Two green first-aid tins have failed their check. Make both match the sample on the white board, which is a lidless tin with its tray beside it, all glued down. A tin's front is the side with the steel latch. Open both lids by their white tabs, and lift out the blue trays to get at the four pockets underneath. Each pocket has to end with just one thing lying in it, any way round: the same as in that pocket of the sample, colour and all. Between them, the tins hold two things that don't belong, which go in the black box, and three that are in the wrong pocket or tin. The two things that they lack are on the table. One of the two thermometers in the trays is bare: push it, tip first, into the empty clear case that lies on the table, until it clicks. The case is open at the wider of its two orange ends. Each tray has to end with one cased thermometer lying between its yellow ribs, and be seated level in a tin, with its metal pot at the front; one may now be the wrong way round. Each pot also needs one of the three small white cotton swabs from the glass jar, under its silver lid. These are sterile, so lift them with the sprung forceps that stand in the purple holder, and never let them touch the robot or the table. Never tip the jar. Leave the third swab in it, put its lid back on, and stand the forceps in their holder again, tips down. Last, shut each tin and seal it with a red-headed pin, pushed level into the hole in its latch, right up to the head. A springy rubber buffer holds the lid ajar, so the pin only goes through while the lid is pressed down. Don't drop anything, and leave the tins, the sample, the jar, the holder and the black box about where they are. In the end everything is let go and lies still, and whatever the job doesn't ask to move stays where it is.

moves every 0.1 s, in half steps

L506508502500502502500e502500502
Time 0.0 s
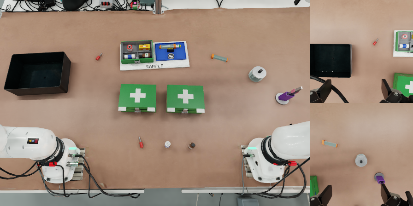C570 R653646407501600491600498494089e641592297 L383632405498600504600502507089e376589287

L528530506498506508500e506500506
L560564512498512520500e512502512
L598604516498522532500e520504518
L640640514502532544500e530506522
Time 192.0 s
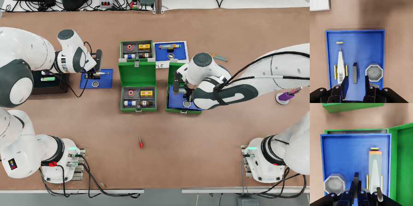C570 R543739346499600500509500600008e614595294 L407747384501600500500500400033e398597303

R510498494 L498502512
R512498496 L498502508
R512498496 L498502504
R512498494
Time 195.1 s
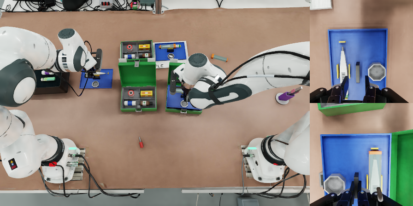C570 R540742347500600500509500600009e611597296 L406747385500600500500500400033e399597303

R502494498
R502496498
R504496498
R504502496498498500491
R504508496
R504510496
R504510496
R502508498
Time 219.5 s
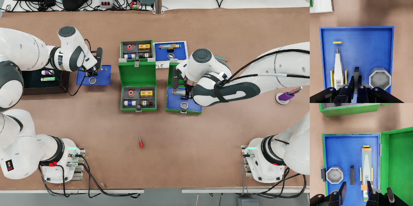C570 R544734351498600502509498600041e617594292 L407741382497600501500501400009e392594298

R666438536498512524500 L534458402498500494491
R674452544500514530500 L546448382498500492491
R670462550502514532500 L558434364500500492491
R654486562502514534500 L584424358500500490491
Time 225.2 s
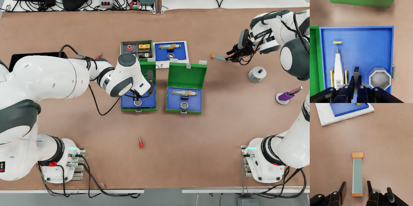C570 R611750418446582519533500595041e620611328 L474742349502600500502500400009e409597288

L502504502
L500502500
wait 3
L498508498
L498514498
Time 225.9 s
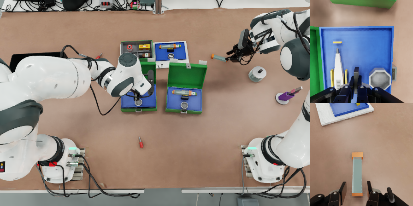C570 R611750418445582519533500595041e620611328 L475742350502600501502501400009e410597289

L498516498
L498512500
L500508502
L500504502
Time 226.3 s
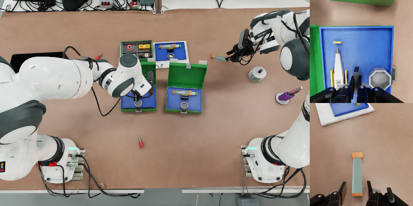C570 R611750418445582519533500595041e620611328 L474744349501600500502500400009e411598289

hold
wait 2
L502506502
L502512502
L502510504
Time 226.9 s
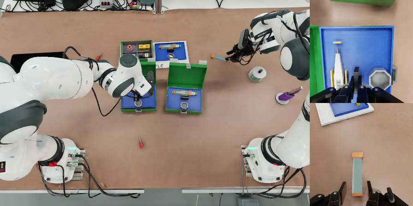C570 R611750418445582519533500595041e620611328 L474744349501600500502500400009e412598289

L500510502
L500506502
hold
hold
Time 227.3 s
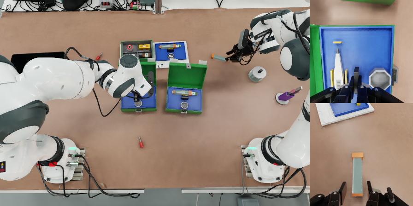C570 R611750418446582519533500595041e620611328 L474745349501600500502500400009e413599289

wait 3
L500504500
L500508500
L500510500
L500512500
L500514500
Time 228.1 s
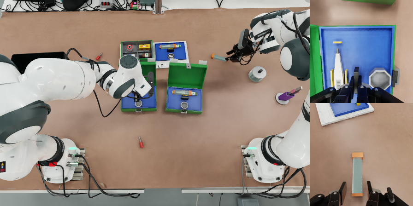C570 R611750418446582519533500595041e620611328 L474747350501600500502500400009e413599289

L500512500
L502512502
L502512502
L500512502
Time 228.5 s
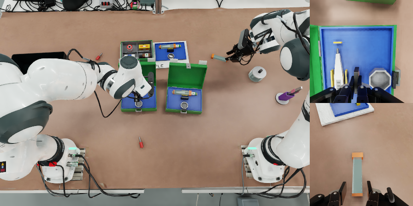C570 R611750418446582519533500595041e620611328 L475747350501600500502500400009e414600290

L500512500
L500500500
hold
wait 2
L500500500500500500514
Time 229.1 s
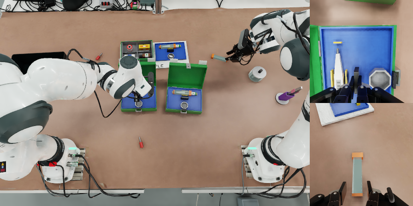C570 R611750418446582519533500595041e620611328 L475747350502600500502500400009e414600290

L500500500500500500509
L500500500500500500509
hold
hold
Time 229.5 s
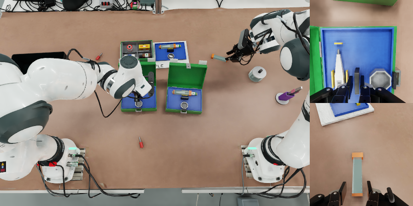C570 R611750418446582519533500595041e620611328 L475747350502600500502500400018e414600290

L496502498
L496502498
L496502498
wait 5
R498504500
R498510500
R498512500
R498518502
R498522502
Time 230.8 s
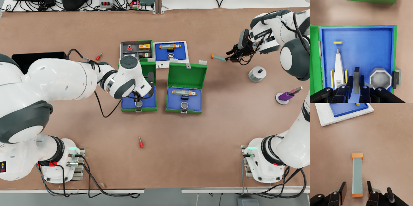C570 R611750418445582519533500594041e620611328 L475748350501600500502500400018e414600290

R498524502
R498526502
R498528502
R498532502
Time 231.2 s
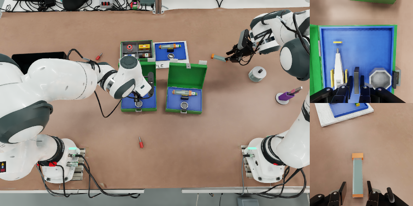C570 R610750418445581519533500594041e619611328 L475748350501600500502500400018e414600290

R498534504
R498536504
R500538506
R500538506
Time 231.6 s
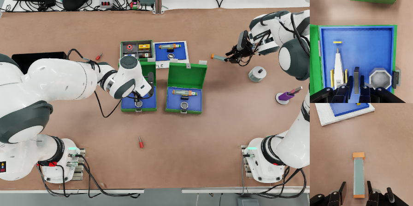C570 R610752418445581519533500594041e619612328 L475748350501600500502500400018e414600290

R500538508
R500536510
R502534512
R502532514
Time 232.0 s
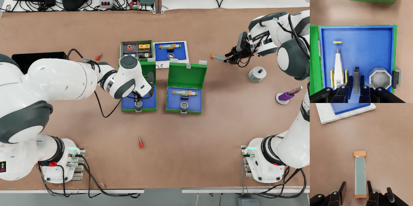C570 R609754417445581519533501594041e619613329 L475748350501600500502500400018e414600290

R502530514
R502528516
R502526516
R502526516
R504526516
R504526516
R504526516
R504526516
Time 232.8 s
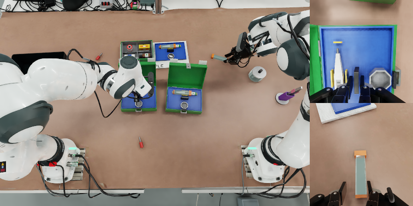C570 R609754417445581519533501594041e618613329 L475748350501600500502500400018e414600290

R504526516
R504524516
R504518514
R504510512
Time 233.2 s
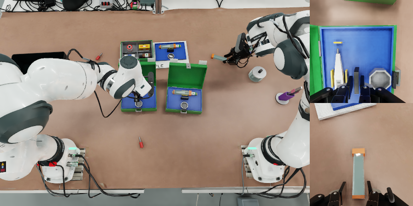C570 R609757418445582518532501595041e618615331 L475747350502600500502500400018e414600290

R502502508
R502496504
R500492502
R500492500
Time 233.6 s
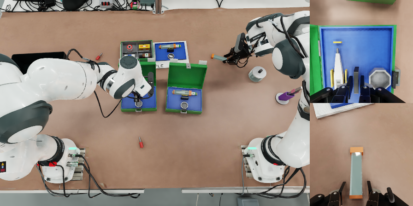C570 R610758419446582518532500595041e618617332 L475747350502600500502500400018e414600290

R500492500
R500492500
R500492500
R500492500
R500492498
R500492498
R500492498
R500492498
R500492498
R498492498500500500460
R498492498500500500460
R498492496500500500460
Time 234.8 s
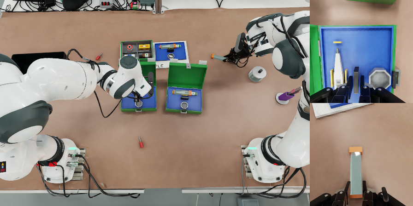C570 R610758419446582519533500595024e618617332 L475747350502600500502500400018e414600290

R498492496500500500475
R498492496500500500477
R498492496500500500477
R498492496500500500477
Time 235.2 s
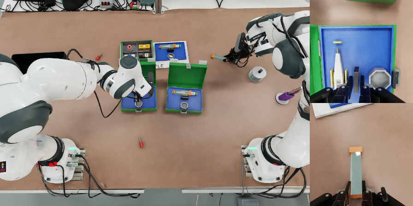C570 R610758419446582519533500595023e618617332 L475747350502600500502500400018e414600290

R498492496
R498494494
R498496494
R500498492
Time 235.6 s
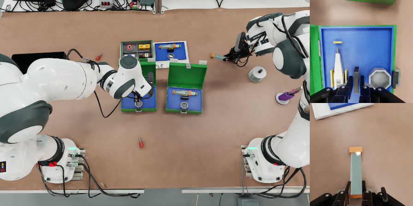C570 R610757420446582519533499595023e618616332 L475747350502600500502500400018e414600290

R500500492
R500500490
R500500490
R500500490
R500500490
R500500492
R500500490
R500500492
R502500492
R502500494
R502500494
R500500494
R500500494
R500500494
R502500494
R502500494
R502500494
R500500494
R500500496
R500500496
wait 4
L500486502500500500513
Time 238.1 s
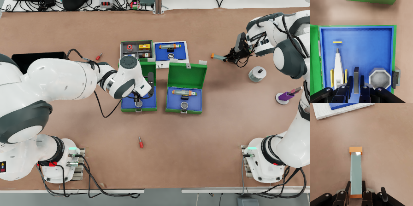C570 R610757419446582519533500595023e618616332 L475747350502600500502500400018e414599290

L500472502500500500513
L500454502500500500512
L496440500
L484428502498498496500
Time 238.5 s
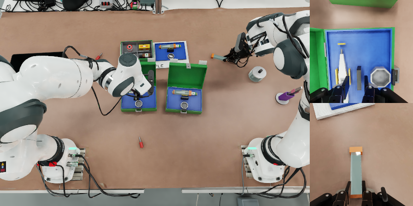C570 R610757419446582519533500594023e618616331 L475742351503600500500500400030e410598289

L474418504498496492500
L436440520498496474500
L404464532498496460500
L410484524498496464500
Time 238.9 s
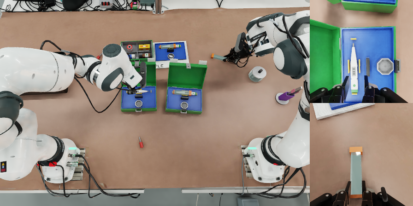C570 R610757419446582519533500595023e618616331 L468734356515599501501501400030e399593290

L424512514498496472500
L456530504498498480500
L488536500500498488500
L502540502
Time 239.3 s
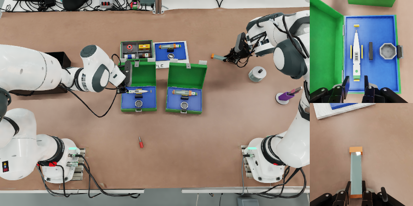C570 R610757419446582519532500595023e618616331 L460736357527596500501499400030e393592290

L508536506
L508532510
L508524512
L508518516
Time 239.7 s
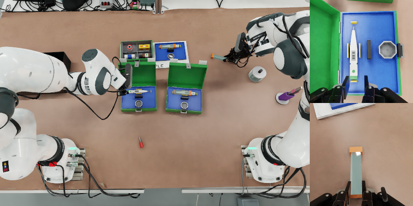C570 R610757419446582519532500595023e618616331 L459740356526596500501500400030e397593291

L510512518
L512508518
L512508518
L512508516
L512508516
L512508514
L512508514
L512508516
L512508516
L510508516
L510508516
L510508516
L510508514
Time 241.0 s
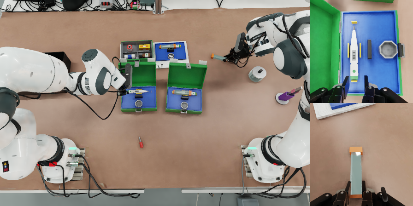C570 R610757419446582519533500595023e618616331 L459741356526596500502500400030e397593291

L512508514
L510510514
L510508512
L508508510
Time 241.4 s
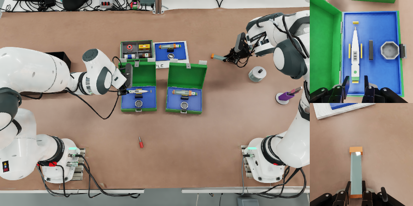C570 R610757419446582519533500595023e618616331 L460741357526596501502500400030e398593291

L508506510
L508506508
L508506508
L508506508
L508506508
L506506510
L506506510
L506506508
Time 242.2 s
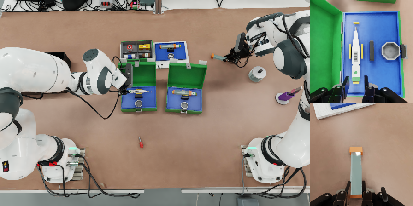C570 R610757419446582519533500595023e618616331 L460741357526596501502500400030e399593291

L506504506
L506504506
L506504506
L504504506
L504504504
L504504504
L506508506
L506514506
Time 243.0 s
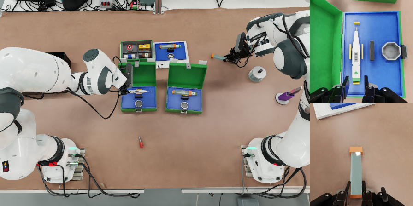C570 R610757419446582519533500595023e618616331 L460741357526596501502500400030e399594291

L506518506
L506520508
L506520510
L506518510
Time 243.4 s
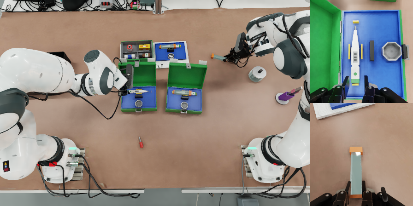C570 R610757419446582519533500595023e618616331 L460744357526596500502500400030e402594292

L506516510
L506516508
L506516508
L504516508
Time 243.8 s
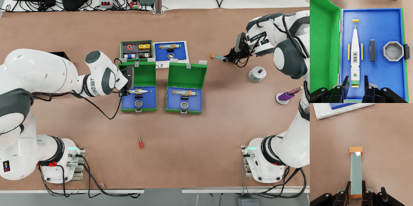C570 R610757419446582519533500595023e618616331 L461745357526596500502500400030e404595292

L504518508
L504516508
L504516508
L506514508
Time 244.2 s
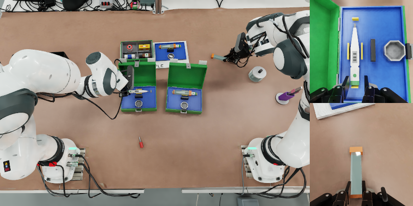C570 R610757419446582519533500595023e618616331 L461747357526596500502500400030e405596293

L506514508
L506510508
L504508508
L504504508
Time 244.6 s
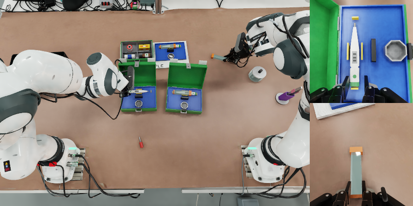C570 R610757419446582519533500595023e618616331 L461748357526597500502500400030e407597293

L504504508
L504502508
L504502508
L504504506
L504504506
L504504506
L504504506
L504504506
L502504506
L502502504
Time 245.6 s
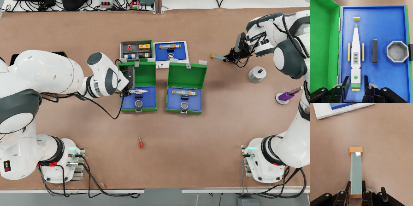C570 R610757419446582519533500595023e618616331 L461749358526596501503500400030e407597293

hold
hold
hold
hold
L500500500500500498469
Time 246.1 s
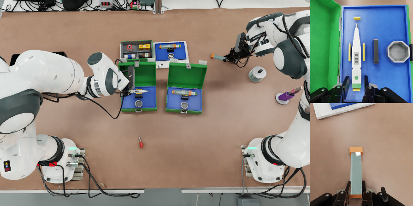C570 R610757419446582519533500595023e618616331 L461749358526597501503500400030e408597294

L500500500500500498469
L500500500500500498470
L500500500500500500483
L500500500500500500483
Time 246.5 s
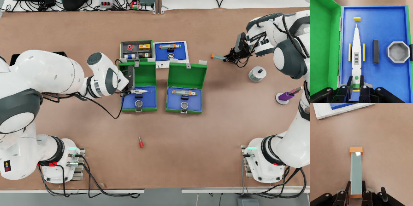C570 R610757419446582519533500595023e618616331 L461749358527596501503500400016e408597294

L500500500500500500483
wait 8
R500476500 L498478500
R500454500 L498458500
R498426500 L498432500
R496406496 L500410494
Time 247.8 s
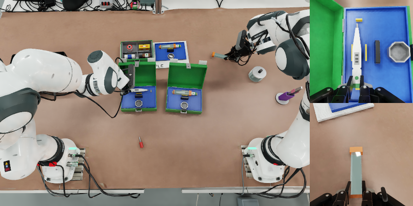C570 R610752420447583518532500595023e619613329 L462746360525597502502502400016e405596293

R476384470500498502490 L502400476
R458368444500496504490 L500402454496498496490
R440360420500494504490 L498410434494500496490
R430354406502494504490 L496418424492500496490
